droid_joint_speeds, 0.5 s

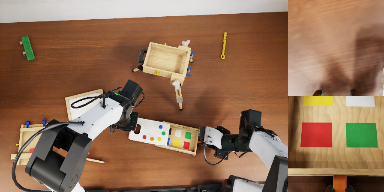R joints -17 81 23 -35 -40 -93, 179 -190 19, 17 63 -76, 96 -27 0, 9. L joints -31 104 59 -44 0 -19, 258 94 15, 0 -1 -100, -22 -98 1, 21. Camera 27 32 896, 37 -2 -93, -5 -100 0

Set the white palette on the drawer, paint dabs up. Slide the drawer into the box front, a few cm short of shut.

[0.00, 0.00, 0.00, 0.00, 0.00, 0.00, 1.00, 0.01, 0.00, -0.01, 0.01, 0.02, 0.02, 0.77]
